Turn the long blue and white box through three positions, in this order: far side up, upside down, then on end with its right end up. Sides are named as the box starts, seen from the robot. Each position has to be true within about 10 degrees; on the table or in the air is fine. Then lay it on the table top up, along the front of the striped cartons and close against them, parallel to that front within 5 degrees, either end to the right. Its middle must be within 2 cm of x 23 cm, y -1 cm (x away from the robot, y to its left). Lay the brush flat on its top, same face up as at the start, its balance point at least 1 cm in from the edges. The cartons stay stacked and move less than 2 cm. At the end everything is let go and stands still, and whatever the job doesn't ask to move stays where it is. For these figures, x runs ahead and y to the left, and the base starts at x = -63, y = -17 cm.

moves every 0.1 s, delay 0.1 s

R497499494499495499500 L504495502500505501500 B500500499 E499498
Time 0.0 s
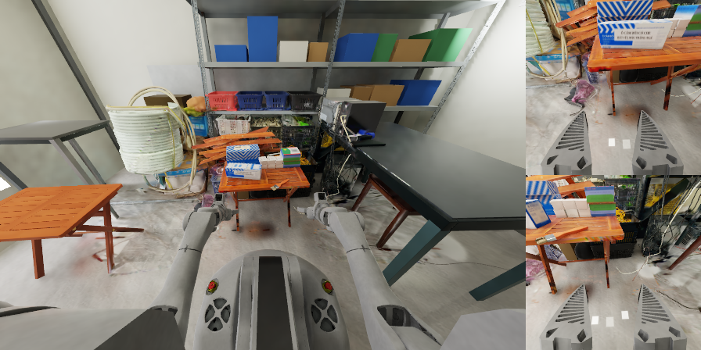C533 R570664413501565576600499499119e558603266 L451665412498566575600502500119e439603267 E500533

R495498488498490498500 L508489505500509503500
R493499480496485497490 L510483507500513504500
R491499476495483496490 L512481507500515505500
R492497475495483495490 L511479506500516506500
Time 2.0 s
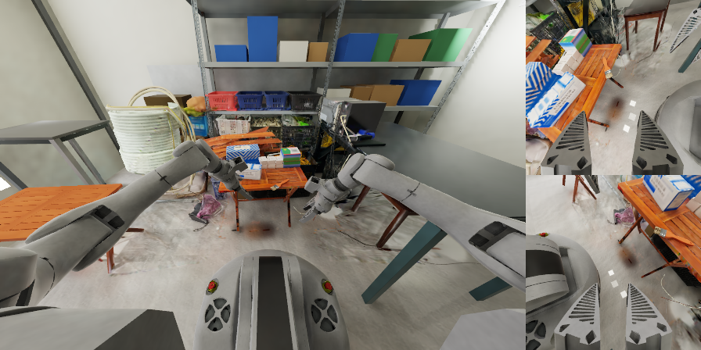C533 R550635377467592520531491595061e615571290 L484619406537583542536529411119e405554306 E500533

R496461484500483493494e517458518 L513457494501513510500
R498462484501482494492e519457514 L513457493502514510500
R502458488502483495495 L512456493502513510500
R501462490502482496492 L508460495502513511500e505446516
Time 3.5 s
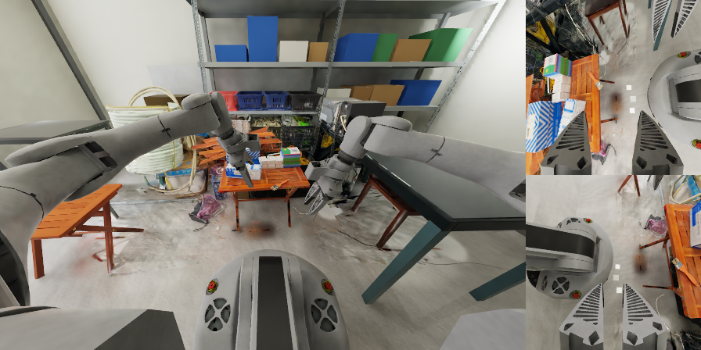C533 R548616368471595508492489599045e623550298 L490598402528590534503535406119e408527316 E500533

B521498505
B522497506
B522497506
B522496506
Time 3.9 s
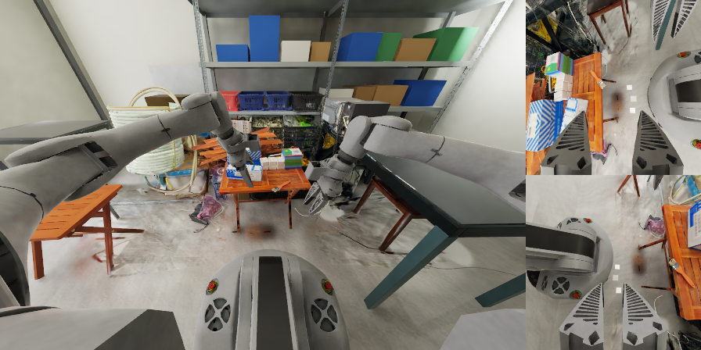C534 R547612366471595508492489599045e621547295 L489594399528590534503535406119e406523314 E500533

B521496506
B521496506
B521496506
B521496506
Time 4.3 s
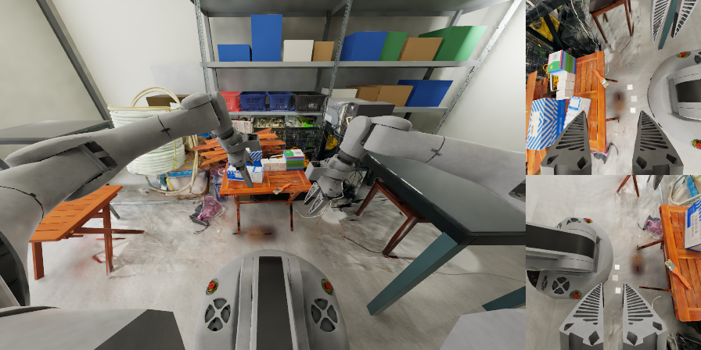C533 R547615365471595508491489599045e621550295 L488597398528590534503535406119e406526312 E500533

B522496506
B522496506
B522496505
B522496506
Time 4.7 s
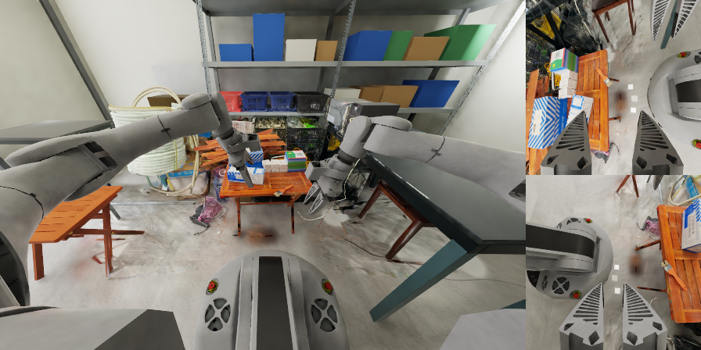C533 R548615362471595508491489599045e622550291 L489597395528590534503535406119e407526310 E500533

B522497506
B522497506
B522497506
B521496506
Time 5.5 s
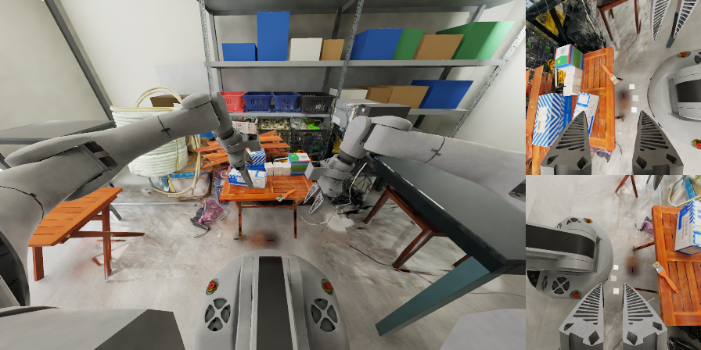C533 R548615360471595508492489599045e622550289 L490597394528590534503535406119e407526309 E500533

B522496506
B522496506
B522496506
B522496506
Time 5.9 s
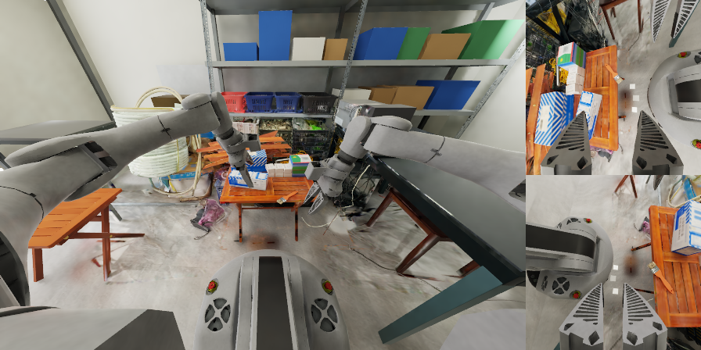C534 R543618363471595507491489599045e618553293 L485600396528590534504535406119e403529310 E500533

B521496506
B521496506
B521496506
B521496506
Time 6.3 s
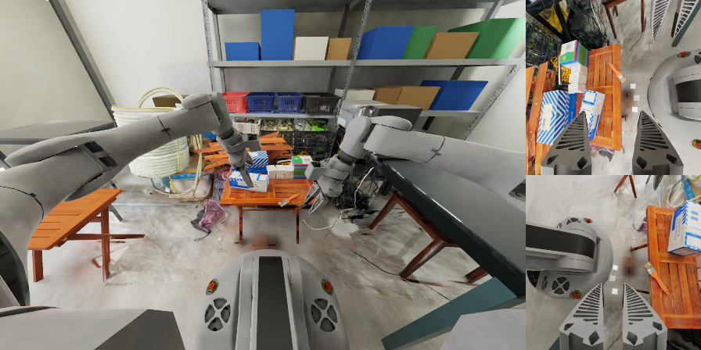C533 R545616363471595508491489599045e619551292 L486598396528590534503535406119e404527311 E500533

B522496506
B522496506
B522496506
B522496506
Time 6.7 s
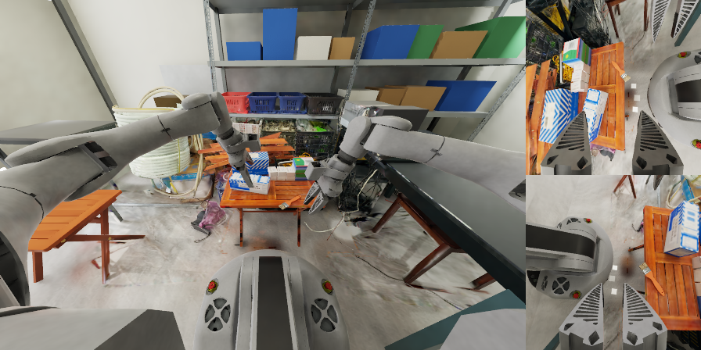C533 R545613368471595508491489599045e620548298 L487595402528590534503535406119e405524316 E500533

B522496506
B521496506
B521496506
B521496505
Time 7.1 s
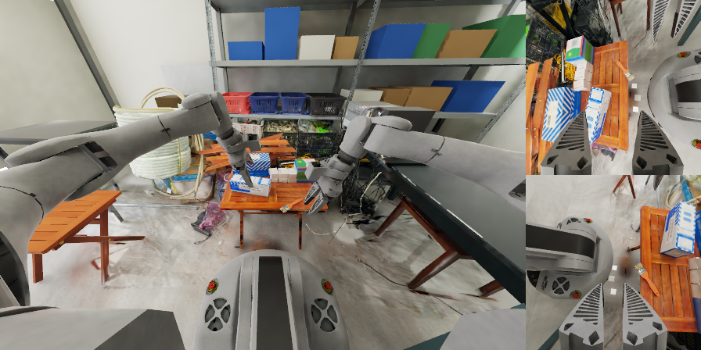C534 R548617364471595508491490599045e622551293 L489598397528590534503535406119e408528311 E500533

B521496506
B522497506
B522497506
B522497506
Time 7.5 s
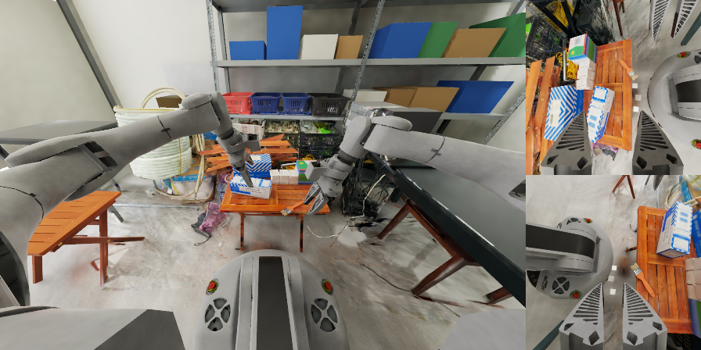C534 R545614362471595508492490599045e620549292 L487596396528590534503535406119e405525310 E500533

B522497506
B521497506
B521497506
B521497506
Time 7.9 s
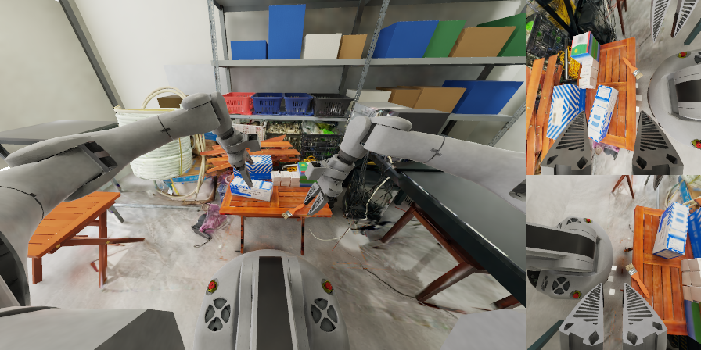C534 R546617363471595508491490599045e621551293 L488598397528590534503535406119e406527311 E500533

B522497506
B522498506
B522498506
B522498505
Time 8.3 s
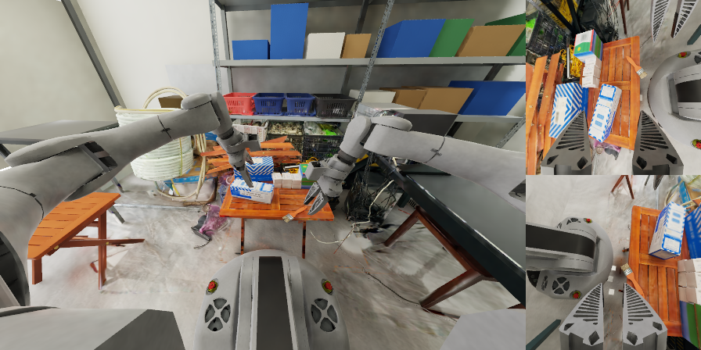C533 R547613366471595508492490599045e621547295 L489594400528590534503535406119e406523315 E500533

B522498506
B522498506
B522499506
B522499506
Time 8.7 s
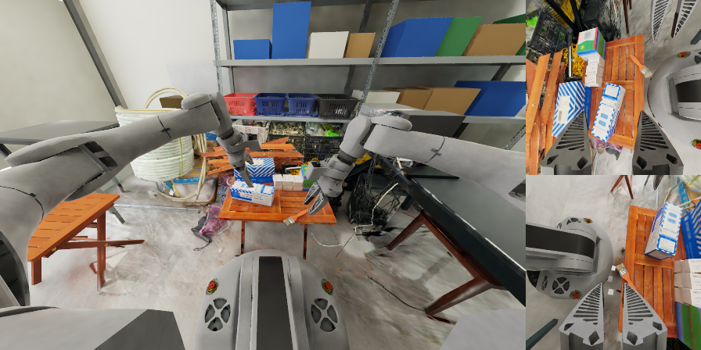C533 R548609367471595507491490599045e623544297 L490591400528590534503535406119e408520314 E500533

B522499506
B522499506
B522500506
B522500506
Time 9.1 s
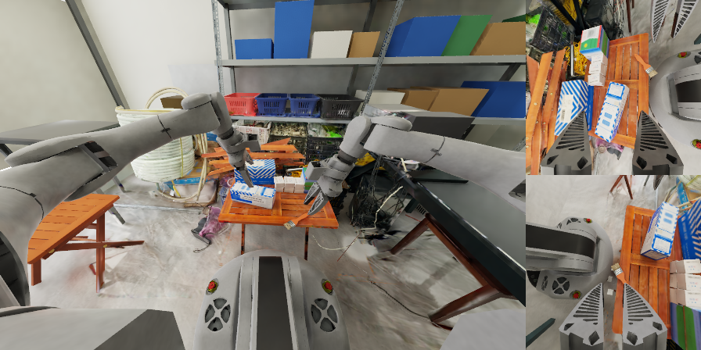C533 R546614362471595507490490599045e621549293 L487596395528590535505535406119e406525308 E500533

B522500506
B522500506
B522500505
B522500506
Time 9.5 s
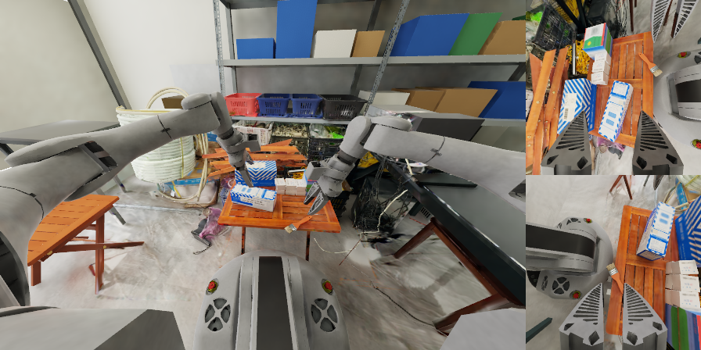C534 R545617363471595507490490599045e620551294 L486598396528590535504535406119e405527309 E500533

B522500506
B522500506
B522500506
B522500506
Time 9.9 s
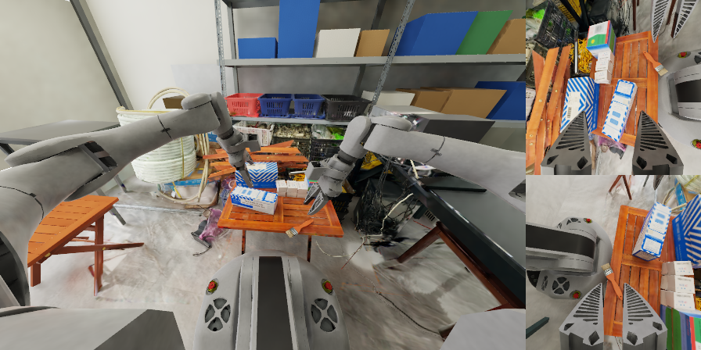C533 R547617362471595508491490599045e622552292 L489599396528590534503535406119e407528310 E500533

B522500506
B522500505
B517500504
B512501502
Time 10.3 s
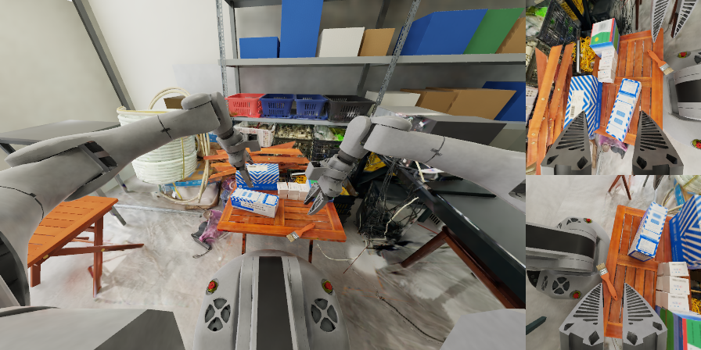C534 R547617363471595508491490599045e621552292 L488599397528590534503535406119e406528310 E500533

B507501501
hold
hold
hold
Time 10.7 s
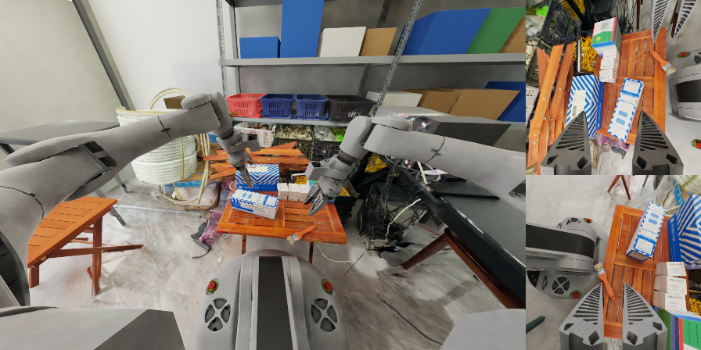C533 R545614362471595508492490599045e619549291 L487597396528590533501534406119e406525312 E500533

hold
L501515500498503504500
L503530499497506508500
L504534499496509511500
L503530499496511511500e522483515
L503516501498507507500e514480509
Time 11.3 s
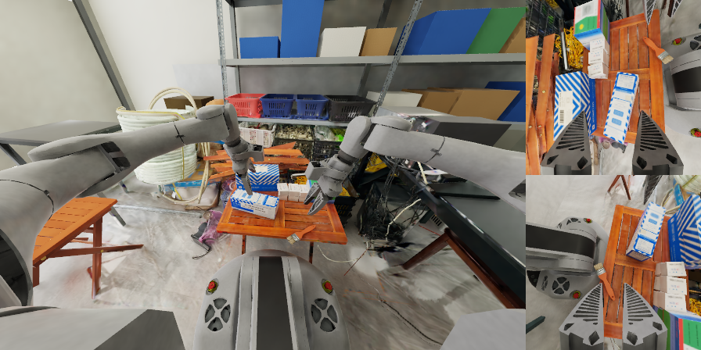C533 R545614362471595508492490599045e619549291 L488611393519595525486527405119e411524316 E500533

L501506507500506506500
L501512504499507507500
L501516501498507507500
L502509501499504504500e514484506
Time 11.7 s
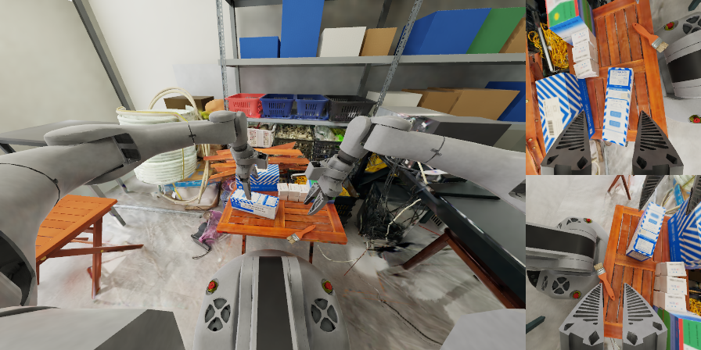C533 R545614362471595508492490599045e619549291 L488616395513597522476525406119e417519319 E500533

L501508501499502503500e512482504
L500501507501502503500
L501504504501502502500
L500507501500502502500
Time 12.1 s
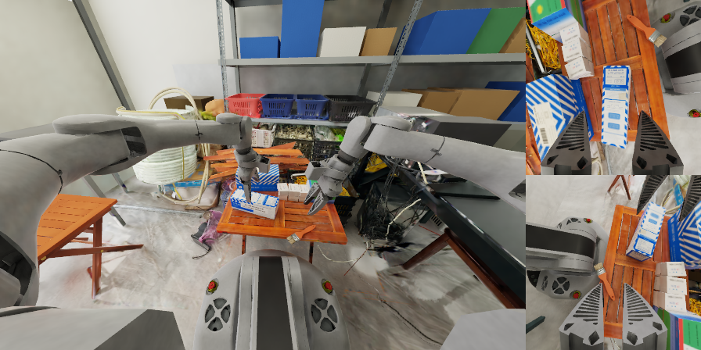C533 R545614362471595508492490599045e619549291 L488619394510597520472522407119e422515321 E500533

L499506502e510488502
L500506501499501502500e511485502
L500498506
L501501504501501501500
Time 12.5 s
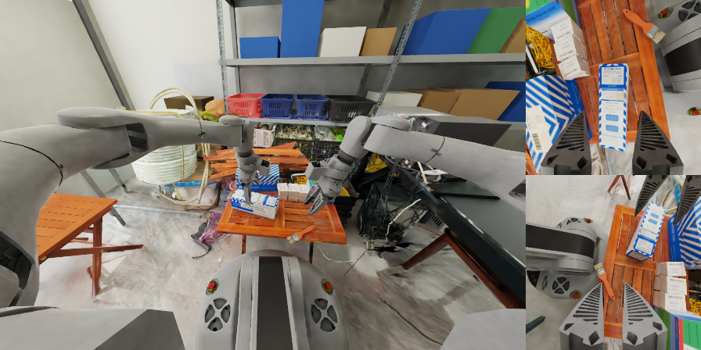C533 R545614362471595508492490599045e619549291 L488622395508598520470521407119e424513321 E500533

L500505501500501501500
L500503501e506493501
L499502501e505492501
L500496504
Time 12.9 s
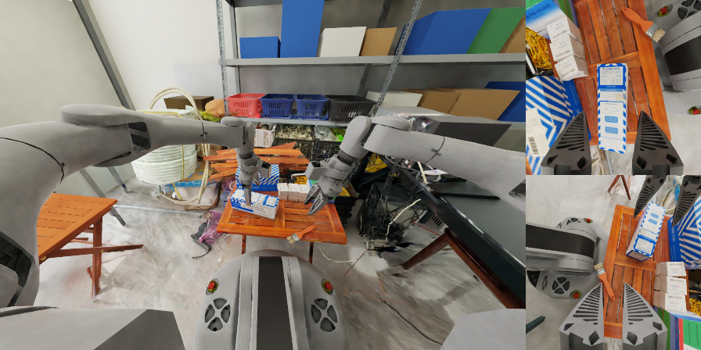C533 R545614362471595508492490599045e619549291 L488623394507598519469520407119e426511322 E500533

L500497503
hold
hold
hold
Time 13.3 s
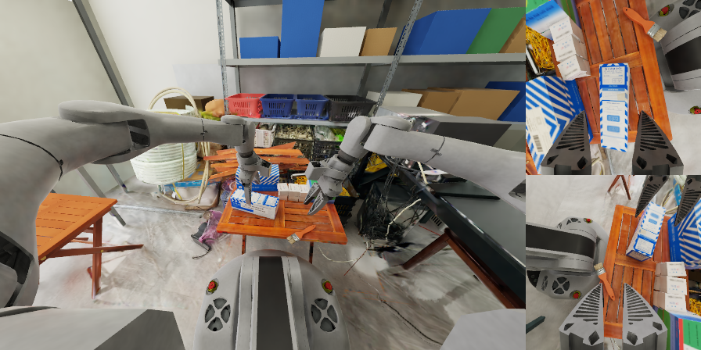C533 R545614362471595508492490599045e619549291 L488623395507598519469521407119e426511322 E500533

hold
L500512501
L501521502
L501521500
L501517501
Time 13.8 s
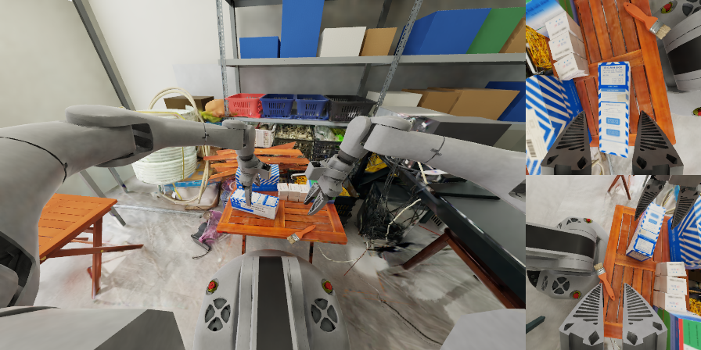C533 R545614362471595508492490599045e619549291 L489628395507598519469521407119e427513322 E500533

L500515502
L499514501e507501502
L500511501e507499502
L501503503
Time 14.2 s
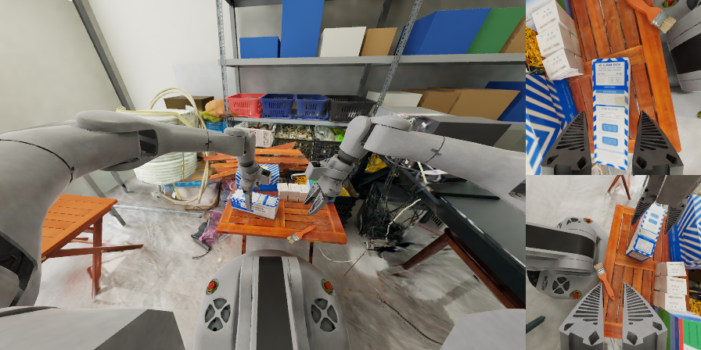C533 R545614362471595508492490599045e619549291 L488634396507598519469520407119e429515323 E500533

L501502502
L500505501
L501506500
L501506500
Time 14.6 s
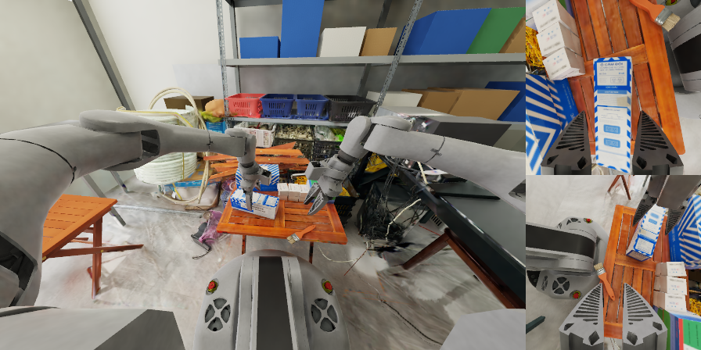C533 R545614362471595508492490599045e619549291 L489635396507598520469521407119e430516323 E500533

L500506500
L500506501
L500504500500501501460
L499502500500501501460
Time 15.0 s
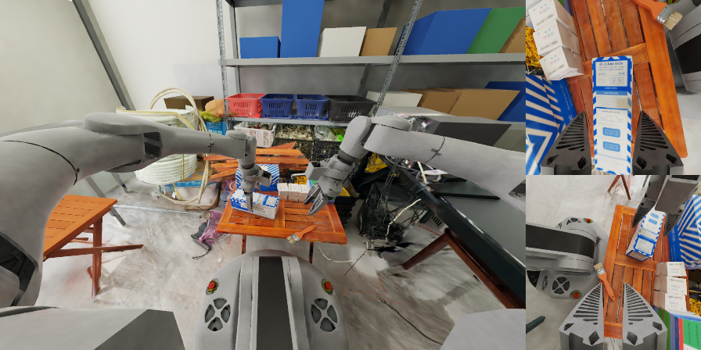C533 R545614362471595508492490599045e619549291 L489637396507598519469521407099e431516324 E500533

L499501500500500500460
L499501500500500500460
L499501500500500500460
L499501500500500500460
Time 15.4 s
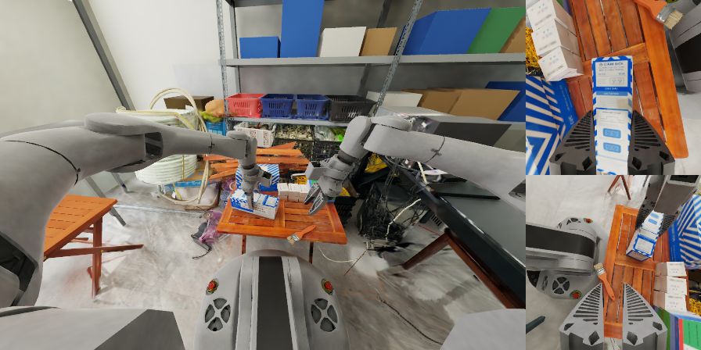C533 R545614362471595508492490599045e619549291 L489637397507598519468521407088e431516324 E500533

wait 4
L499495499
L499489498500499501490
L499479496500500500490
L501471495
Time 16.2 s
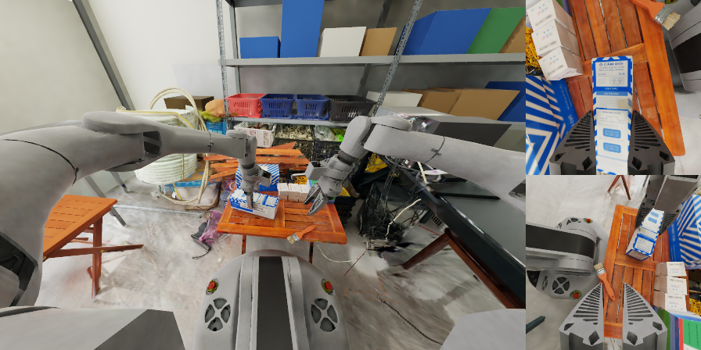C533 R545614362471595508492490599045e619549291 L489633395507598519468520407088e427514322 E500533

L503463493503503495490
L505457492504505491490
L505450493506506487490
L506445493507508485490
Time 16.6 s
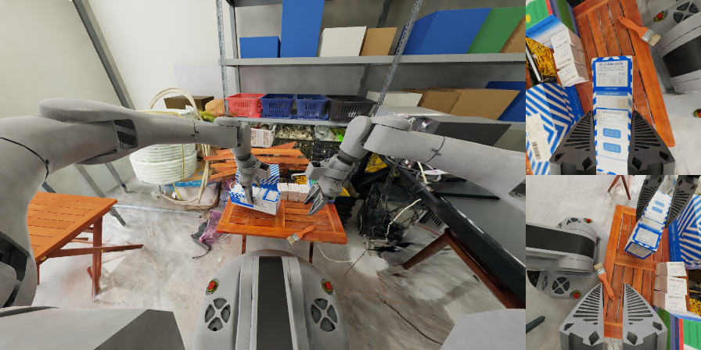C533 R545614362471595508492490599045e619549291 L491619391519596522465528411088e417509317 E500533

L505444494508509485490
L505445496509509485490
L505446501511509485490
L504448504512509486490
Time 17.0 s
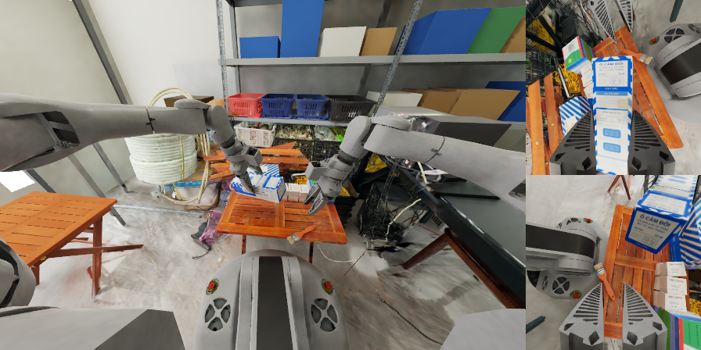C533 R545614362471595508492490599045e619549291 L494598389542586529461546420088e400506305 E500533

L504450506512509487490
L505452507512509487490
L505454507513508486490e482510478
L503455509513508486490e485511481
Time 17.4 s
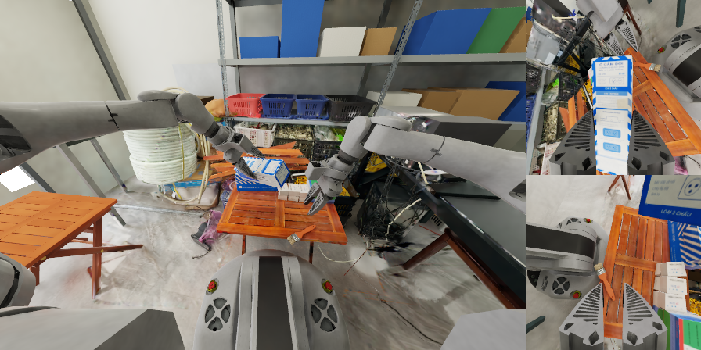C533 R545614362471595508492490599045e619549291 L497576392564568536463568437088e391508295 E500533

L502461507513508487490
L503461506513507488490
L505457505514507488490
L505456504514507487490
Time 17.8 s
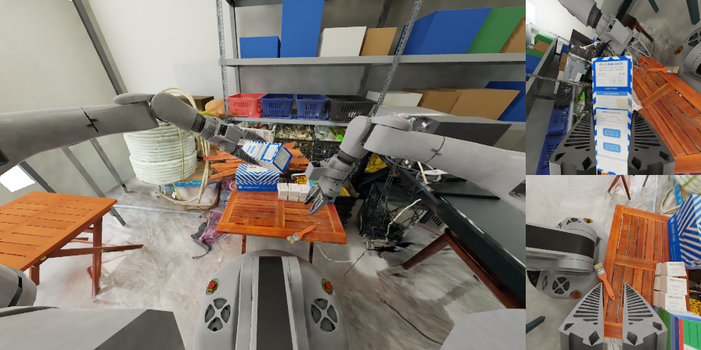C533 R545614362471595508492490599045e619549291 L499560394578549539470584455088e387511290 E500533

L505456502514507487490
L505456501514506487490
L505456498514506487490
L505455496514506486490
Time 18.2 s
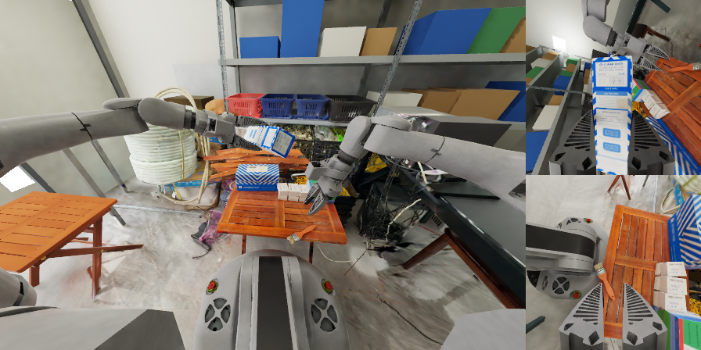C533 R545614362471595508492490599045e619549291 L501543394588526539483595475088e386513289 E500533

L504455494513506486490e500512502
L504455493513506486490e501513504
L505461491511506486490
L504463489510506486490
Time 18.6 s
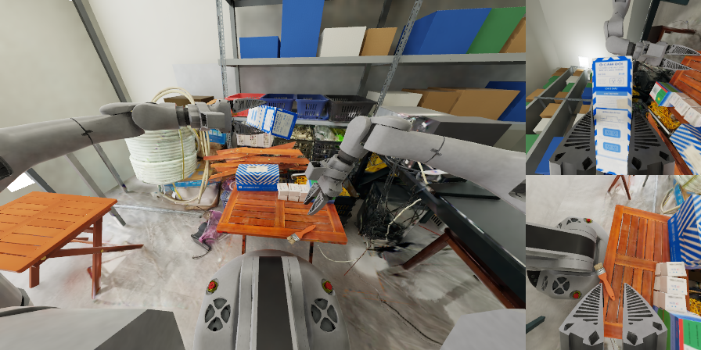C533 R545614362471595508492490599045e619549291 L502529391594505535498600491088e386516290 E500533

L503458489510505486490
L502462490509504487490
L501465490507504487490
L500467490505504487490
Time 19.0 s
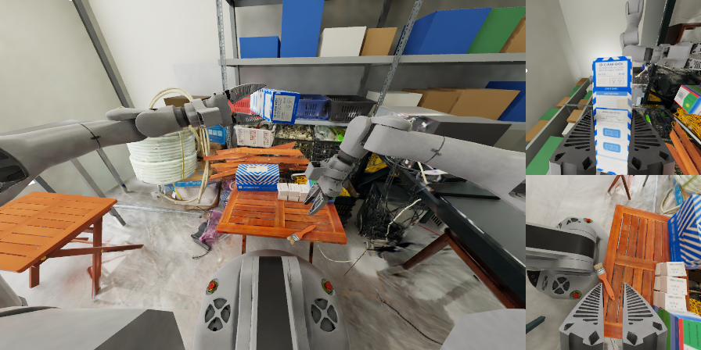C533 R545614362471595508492490599045e619549291 L503513387594481527518598504088e388520293 E500533

L500469490503504487490
L499470490503505486490
L498469489502505485490e506515509
L498469488500505484490e506516508
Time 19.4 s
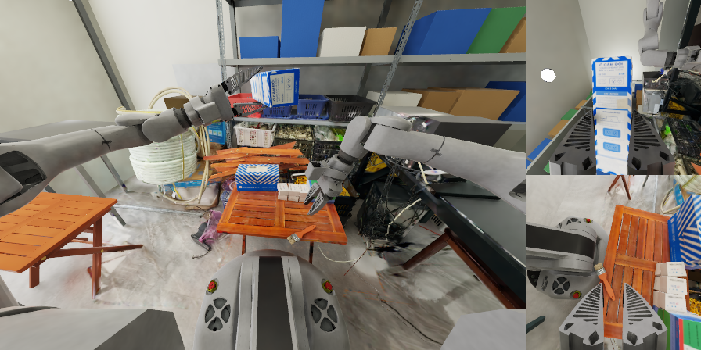C533 R545614362471595508492490599045e619549291 L503502383592466521534594506088e390523295 E500533

L497470488499506482490
L496470488499507482490
L495467488498507481490
L494467488498507480490
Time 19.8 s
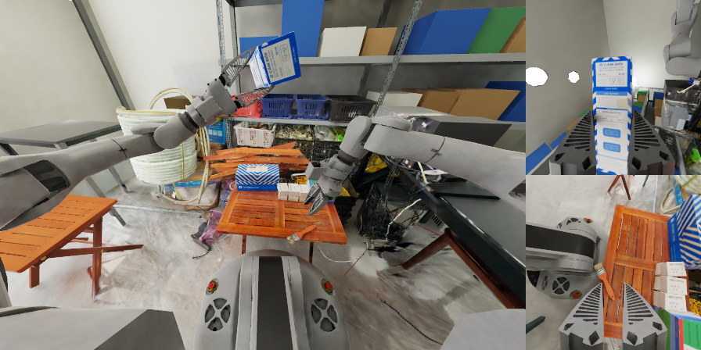C533 R545614362471595508492490599045e619549291 L501492379582445515555583500088e393529299 E500533

L493468488498508480490
L493470488497508480490
L493470489497508481490
L492471488497508481490
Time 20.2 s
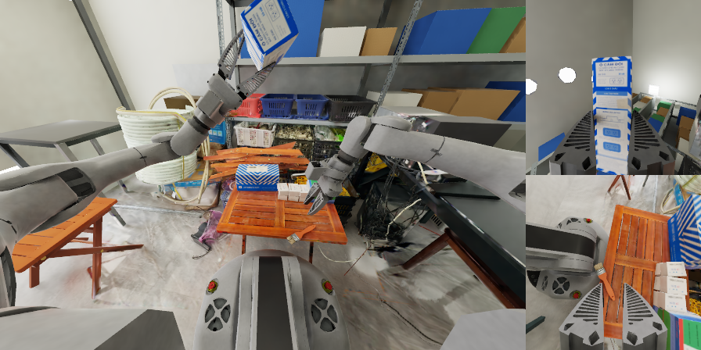C533 R545614362471595508492490599045e619549291 L499480374566426510575566491088e398535304 E500533

L491472487497509481490e516520510
L491473487497509480490
L491477487497509480490
L490479488497509481490
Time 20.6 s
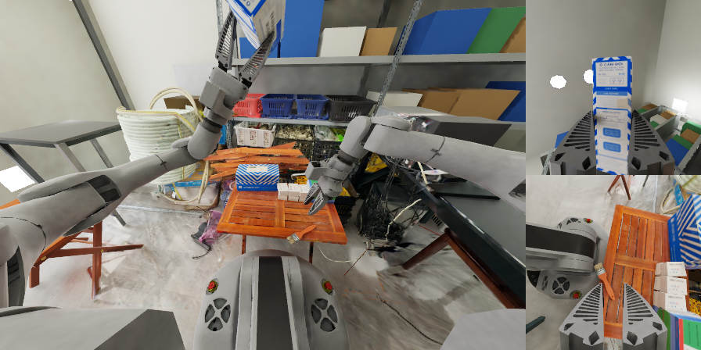C533 R545614362471595508492490599045e619549291 L494469369543410507589541478088e405543308 E500533

L488479488498509481490
L488479488498510481490
L488482488498510482490e527528506
L487484488498510482490e529531504
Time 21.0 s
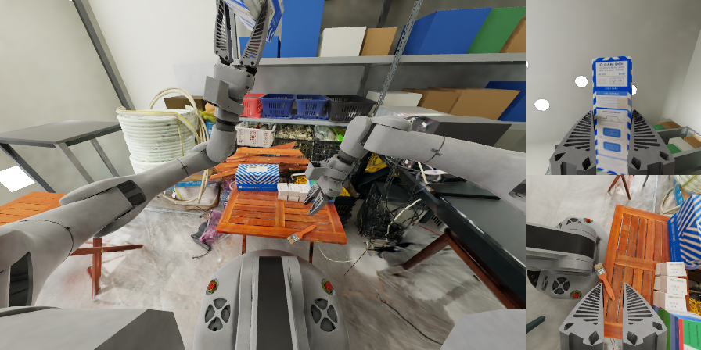C533 R545614362471595508492490599045e619549291 L489462366522403505593520468088e413550311 E500533

L489490490497510481490
L490491490498510482490
L490490491498511482490
L493492493498511483490e542525501
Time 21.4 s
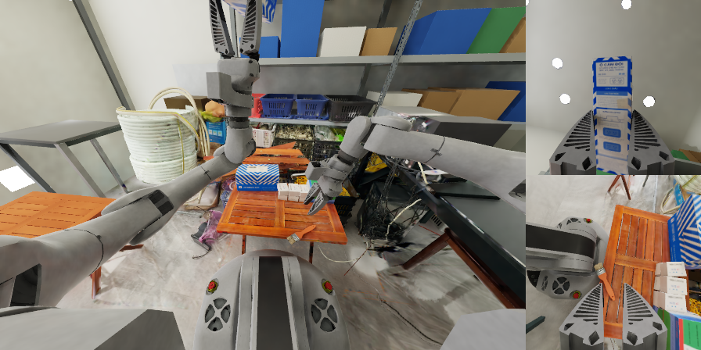C533 R545614362471595508492490599045e619549291 L484457362495400508588492453088e427560312 E500533

L496498497497510487490e537526496
L499505502496509490490
L500505500497508492490
L499501499499505495490
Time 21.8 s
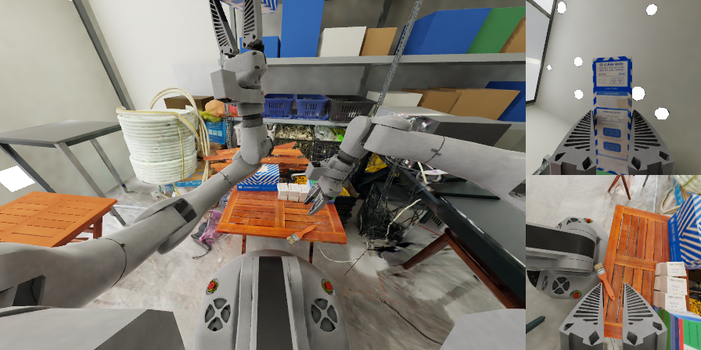C533 R545614362471595508492490599045e619549291 L483459363483402514580479444088e436566312 E500533

Le506506497
L499498498e503505497
hold
L501498499
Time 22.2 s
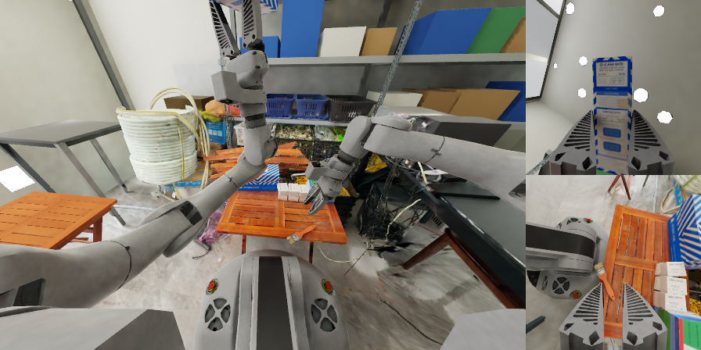C533 R545614362471595508492490599045e619549291 L482459363482403514579477443088e438567312 E500533

L501497498
L501498498
L501499499
hold
hold
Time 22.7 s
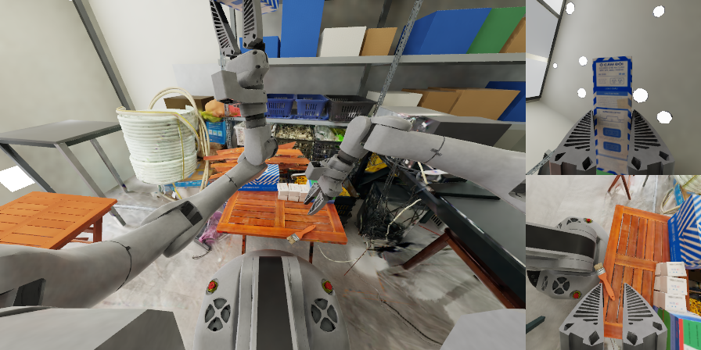C533 R545614362471595508492490599045e619549291 L482459362483403514579478443088e437567311 E500533

hold
L506508511496501505490
L511517522493502510490
L508514515495501508490
L506516514495502507490
L509522519493504510490
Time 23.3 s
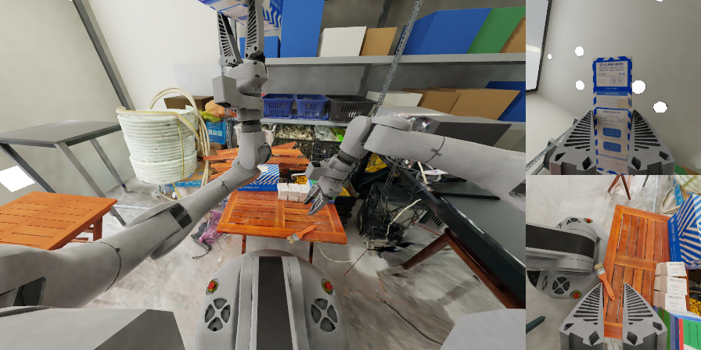C533 R545614362471595508492490599045e619549291 L486464370493403522579481442088e430567310 E500533

L508522519493503510490e475502489
L506522517493502511490e475502488
L508526520492503512490
L507524518492503510490
